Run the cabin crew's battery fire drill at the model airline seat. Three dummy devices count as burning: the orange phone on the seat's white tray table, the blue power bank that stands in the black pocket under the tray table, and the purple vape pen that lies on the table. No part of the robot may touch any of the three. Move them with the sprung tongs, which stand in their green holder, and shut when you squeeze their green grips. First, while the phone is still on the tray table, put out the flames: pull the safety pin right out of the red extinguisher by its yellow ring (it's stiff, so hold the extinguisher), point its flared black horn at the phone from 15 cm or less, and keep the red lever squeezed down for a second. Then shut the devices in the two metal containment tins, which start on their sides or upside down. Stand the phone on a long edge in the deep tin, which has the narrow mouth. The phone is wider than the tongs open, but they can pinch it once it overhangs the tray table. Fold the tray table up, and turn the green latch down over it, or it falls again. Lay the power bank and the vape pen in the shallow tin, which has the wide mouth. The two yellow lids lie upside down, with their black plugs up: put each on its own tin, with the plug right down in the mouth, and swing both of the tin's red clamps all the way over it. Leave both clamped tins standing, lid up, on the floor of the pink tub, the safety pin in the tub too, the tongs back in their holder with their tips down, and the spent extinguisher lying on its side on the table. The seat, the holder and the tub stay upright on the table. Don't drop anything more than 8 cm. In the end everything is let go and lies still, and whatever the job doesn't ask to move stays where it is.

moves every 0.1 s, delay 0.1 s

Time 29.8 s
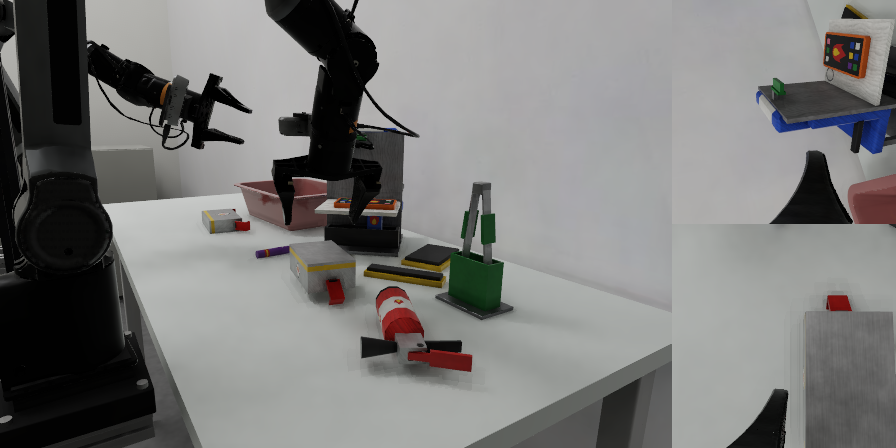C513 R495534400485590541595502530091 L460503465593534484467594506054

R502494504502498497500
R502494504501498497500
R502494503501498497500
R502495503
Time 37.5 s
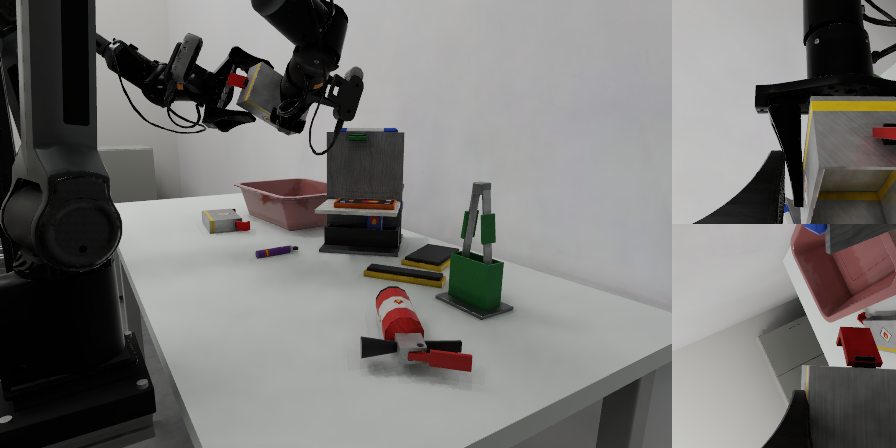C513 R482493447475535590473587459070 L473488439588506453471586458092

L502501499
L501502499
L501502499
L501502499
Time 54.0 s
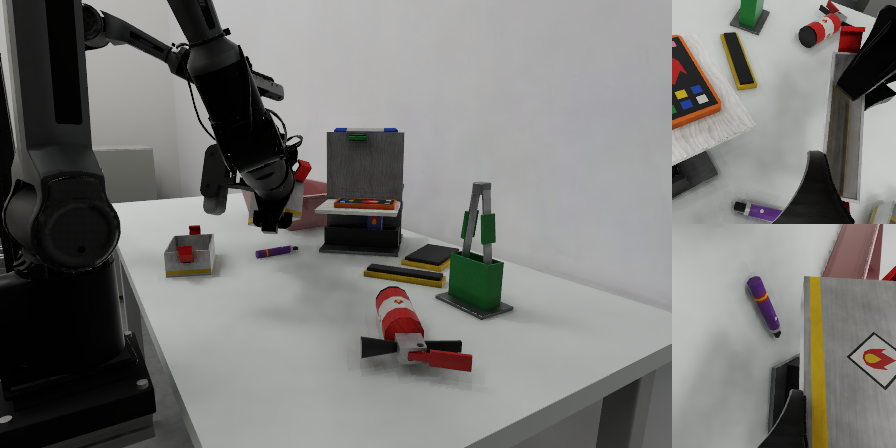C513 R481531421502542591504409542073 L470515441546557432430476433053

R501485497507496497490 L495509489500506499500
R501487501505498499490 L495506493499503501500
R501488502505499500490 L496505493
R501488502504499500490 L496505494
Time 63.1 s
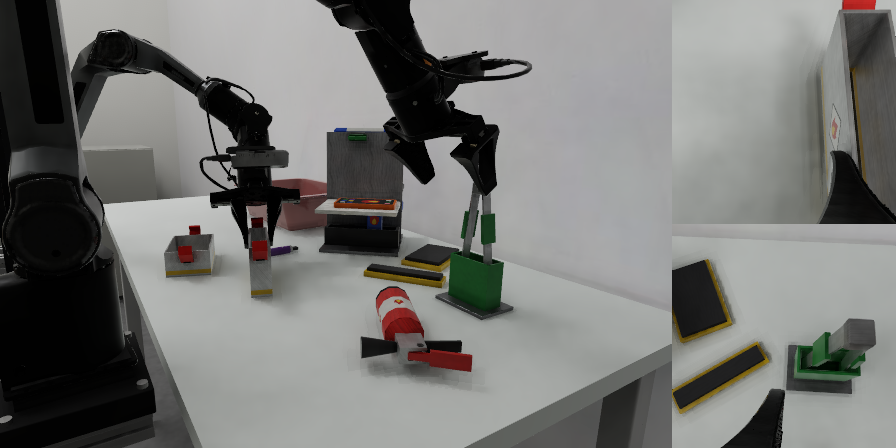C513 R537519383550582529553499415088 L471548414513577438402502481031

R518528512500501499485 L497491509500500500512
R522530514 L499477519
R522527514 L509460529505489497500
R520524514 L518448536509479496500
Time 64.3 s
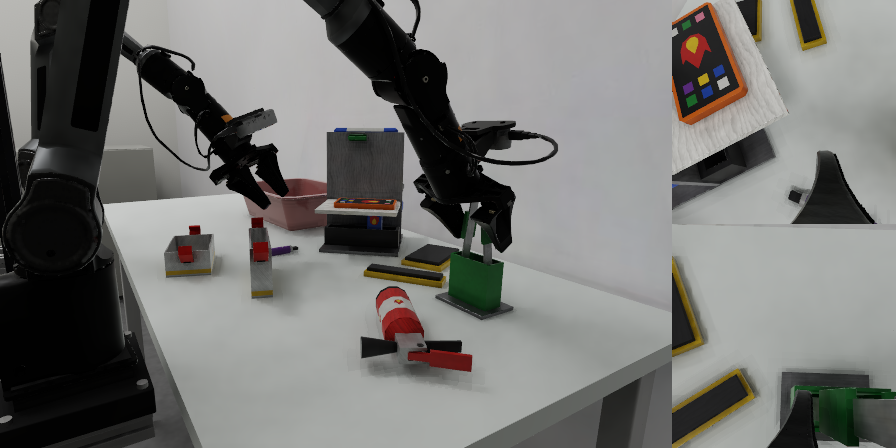C513 R548537387549583528551498414067 L477534436568571482449527418043

R501498504 L516480533478479475500
R500499502 L514480528474484475500
L512480523472486475500
L509482514476492481500
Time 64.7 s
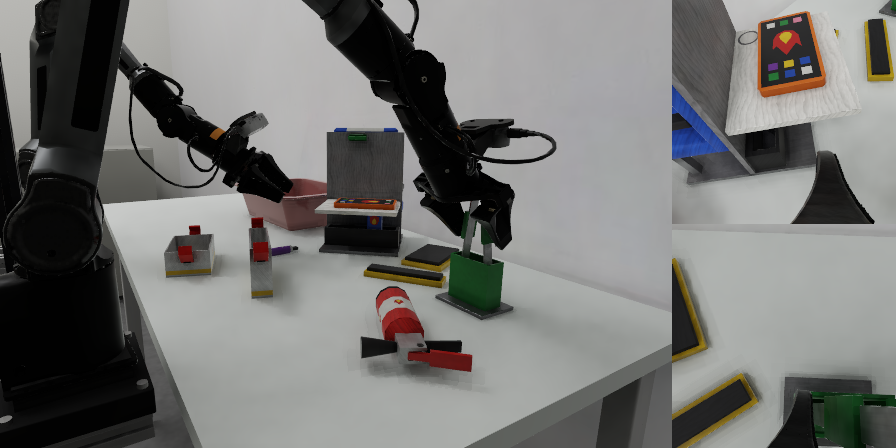C513 R548537389550582528551498414067 L481532445586550488476517404043

L507484508481496485500
L505486504489499490500
L504488503494500494500
L504489503498500496500
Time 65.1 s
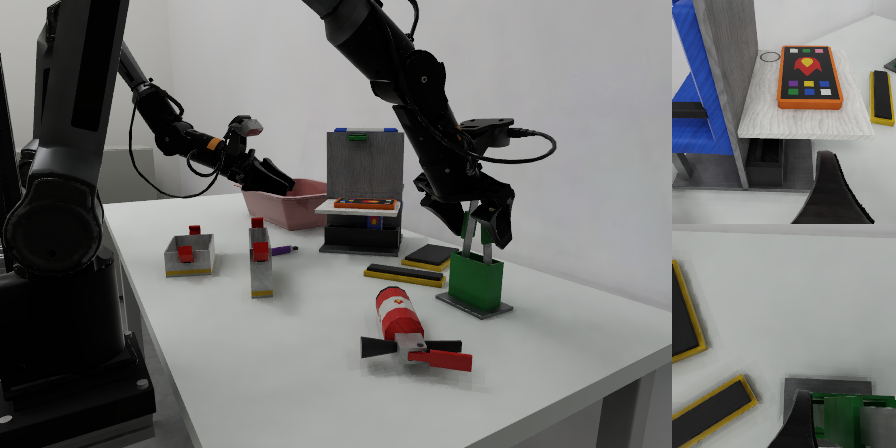C513 R548537389550582528551498414067 L482530446592537485483501401043

L504490504499499497500
L504490503499500496500
L504490504500500496500
L504491503499500497500
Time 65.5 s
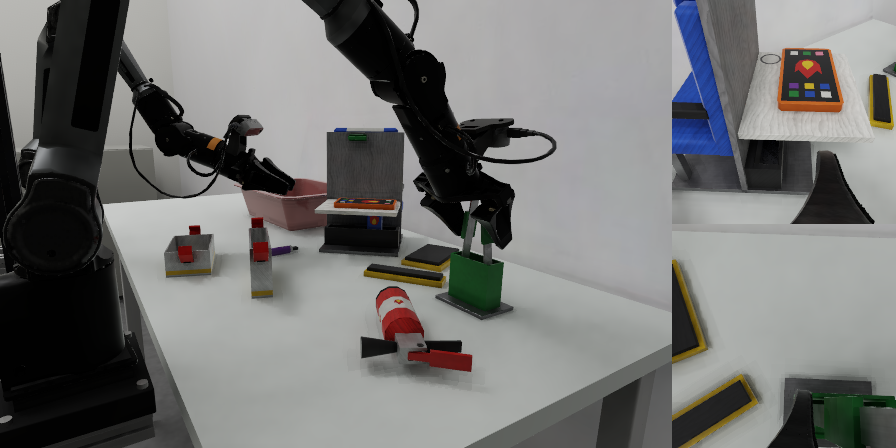C513 R548537389550582528551498414067 L482530447592535485484500401043

L503493502
L502494500
L502495500
L501496500
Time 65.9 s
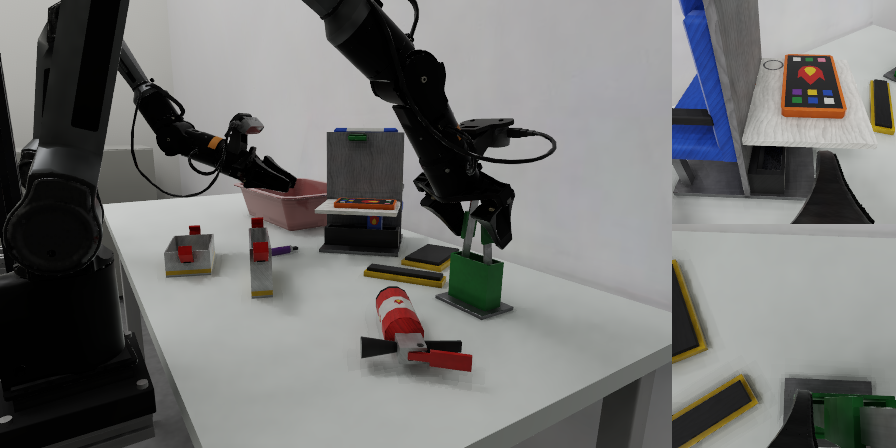C513 R548537389550582528551498414067 L483529447593534484484499401043

L501497500
L500498500
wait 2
R500500500500500500460
R500499500500500500460
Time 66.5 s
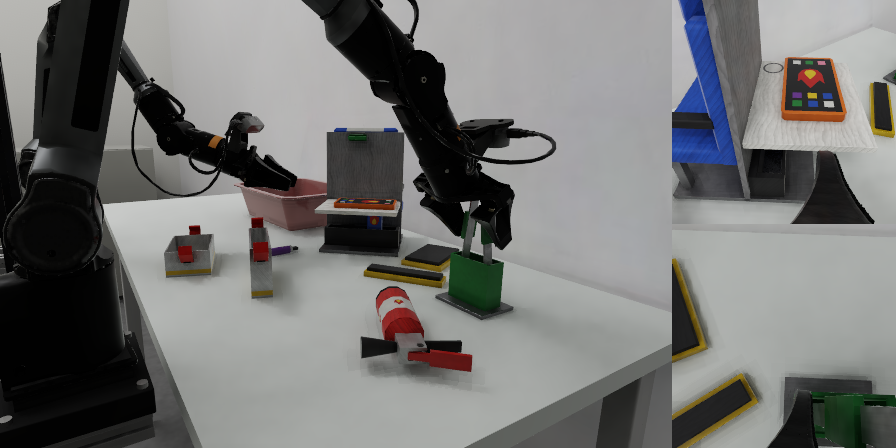C513 R548537389550582528551498414059 L483528447593534484484499401043

R500499500500500500460
R500500500500500500467
R500500500500500500478
R500499500500500500481
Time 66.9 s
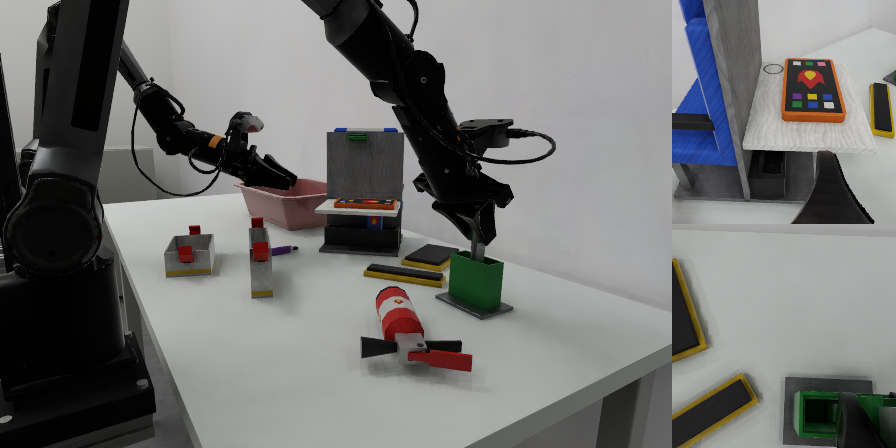C513 R548537389550582528551498414020 L483528447593534484484499401043

R500499500500500500481
R500500500500500500481
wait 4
R500486500
R500472500
R500454500
R500442500
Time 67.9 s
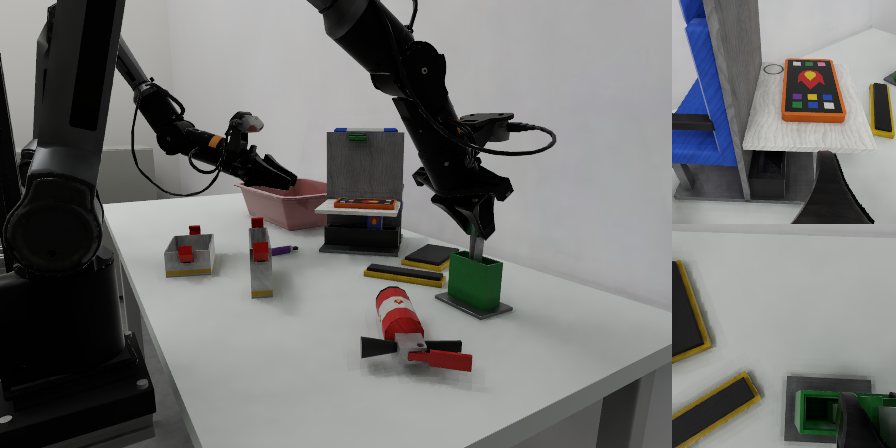C513 R548533389549582528551499414020 L483528447593534484484499401043

R492446514501503502490
R484454529502506506490
R472469548506513511490
R464478558510519514490
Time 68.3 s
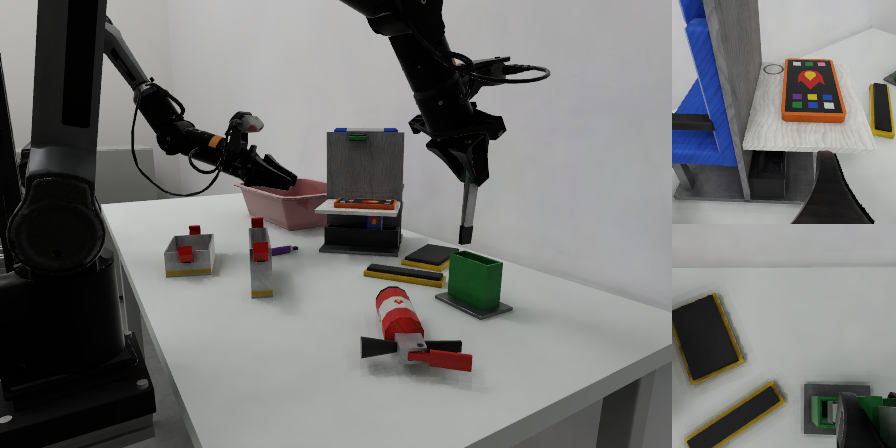C513 R545517396547583529548503412020 L483528447593534484484499401043

R462486565515524514490
R462491568517526514490
R466493570520527513490
R469493571522527511490
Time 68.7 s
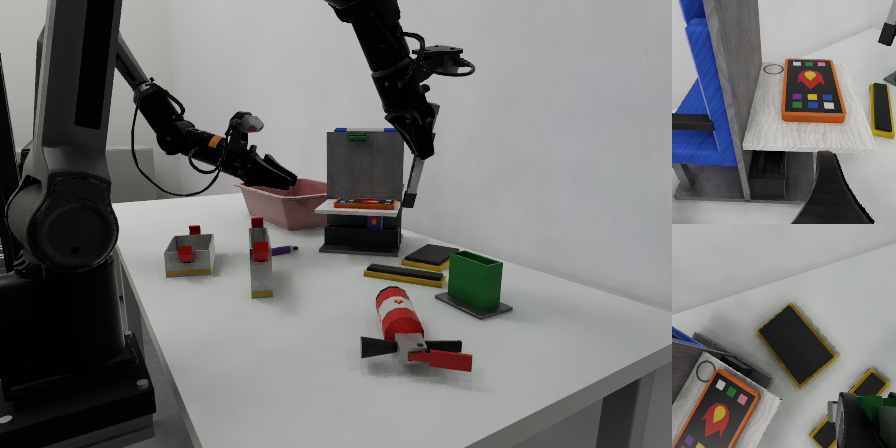C513 R532510419542585532523524406020 L483528447593534484484499401043

R475497564521525510490
R479501557520523509490
R487503543516518506490
R493503532513513504490
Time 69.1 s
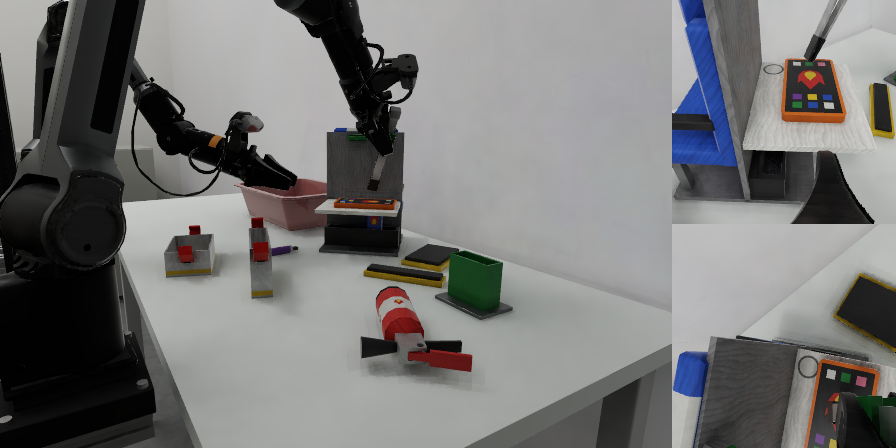C513 R522510441541582539493545411020 L483528447593534484484499401043

R499500518507507501490
R503498509504503499490
R505497503
R505496502
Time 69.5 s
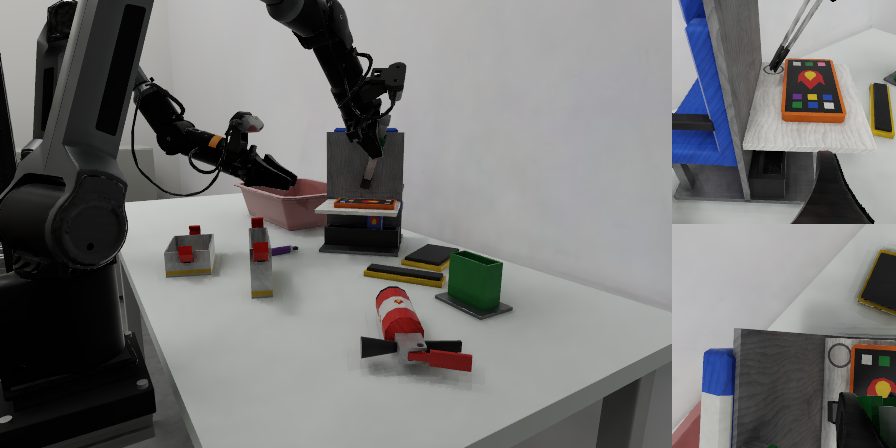C513 R520511447542581542484552416020 L483528447593534484484499401043

R505497501
R505498500
R504498501
R502498501
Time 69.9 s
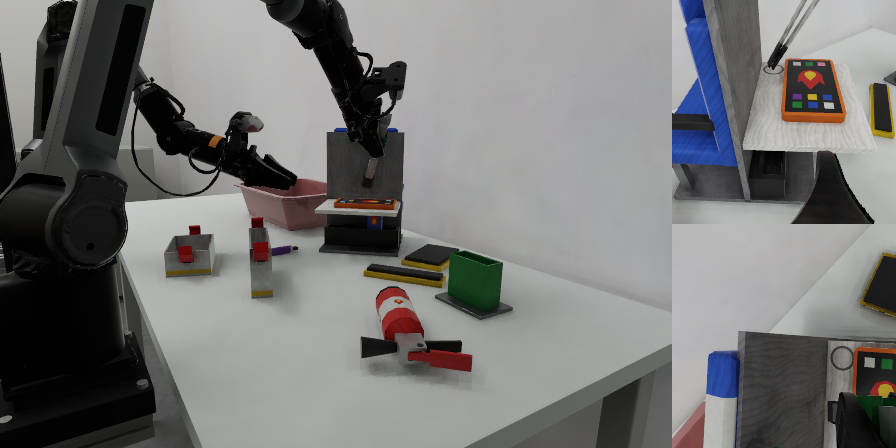C513 R520511447543580542485552416020 L483528447593534484484499401043

hold
hold
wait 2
R501507501
R502514502
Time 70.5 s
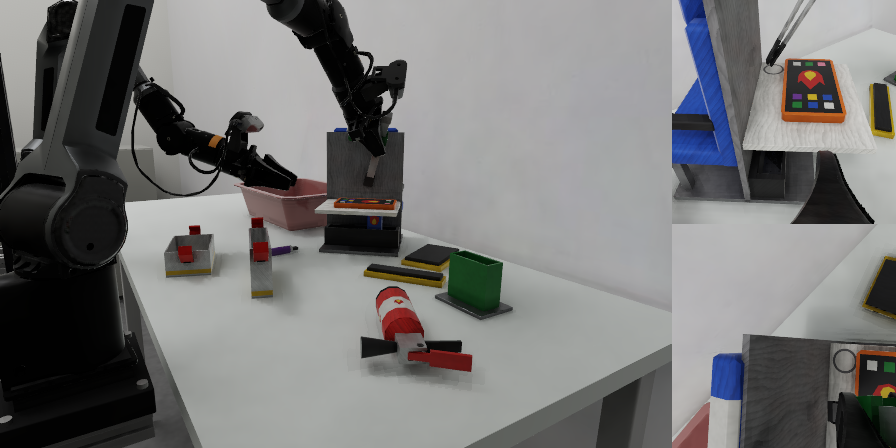C513 R521511447544579542485553416020 L483528447593534484484499401043

R502520501
R500525499
R499520492498500501490
R498512487
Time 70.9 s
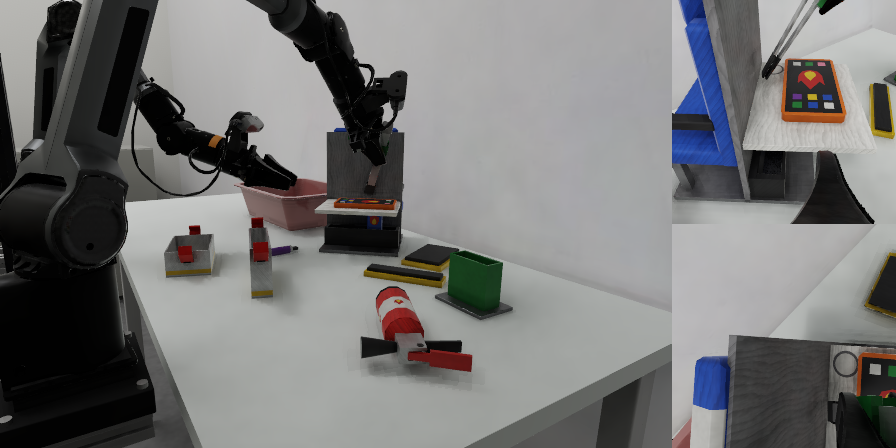C513 R521515448544579543485553417020 L483528447593534484484499401043

R498506483
R498501481
R497501479
R497501479
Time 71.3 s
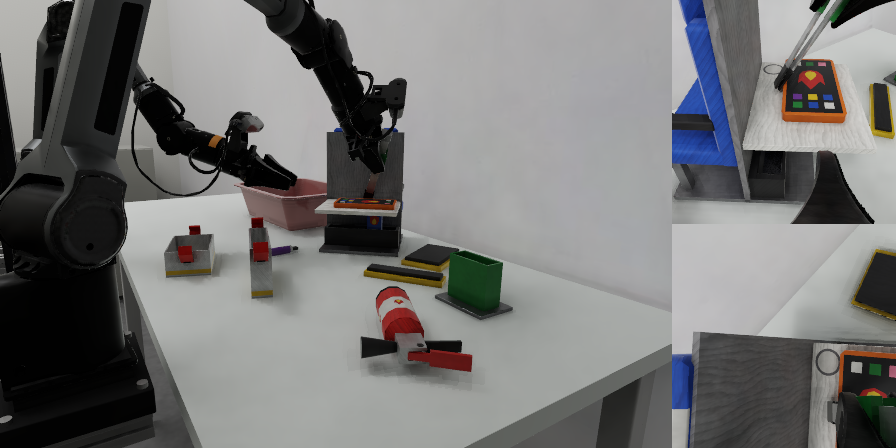C513 R520518445543579543485553417020 L483528447593534484484499401043

R497502478
R497503478
R497503479
R497503480
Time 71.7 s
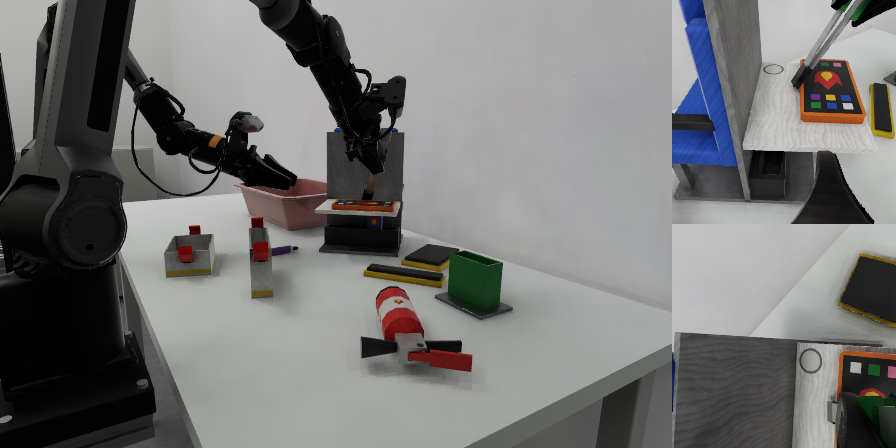C513 R520517440544579543485554417020 L483528447593534484484499401043

R498502485
R499503489
R499503492
R498503493
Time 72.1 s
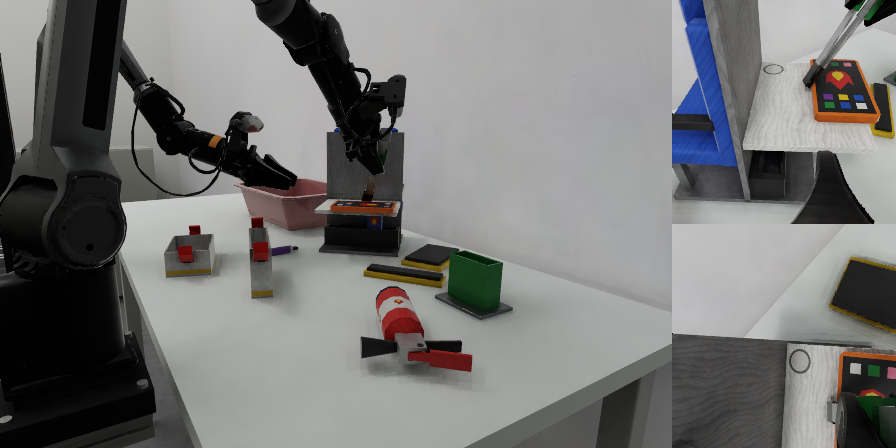C513 R519517437544579543486554417020 L483528447593534484484499401044

R498502493
R499502493
R499502494
R499502496
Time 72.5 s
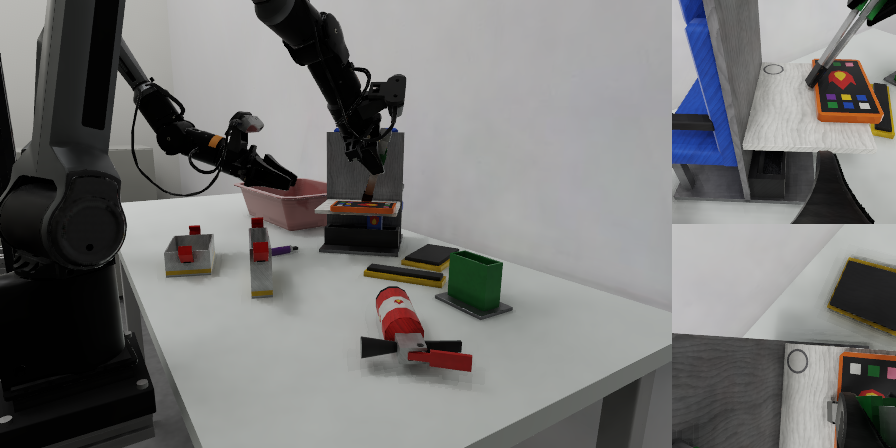C513 R519517436544579543486553417020 L483528447593534484484499401044

R499502497
R499502498
R499502498
hold
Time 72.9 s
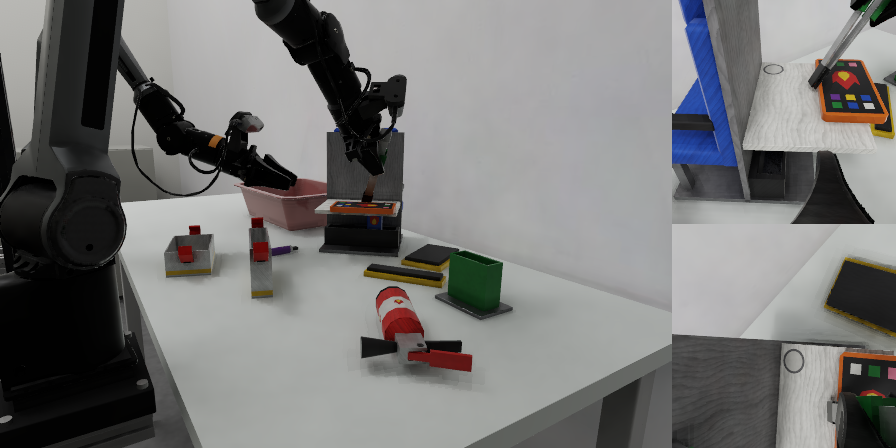C513 R519518435544579542486553416020 L483528447593534484484499401044

hold
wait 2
R500489501
R500478502502500500490
R496481497511499498490
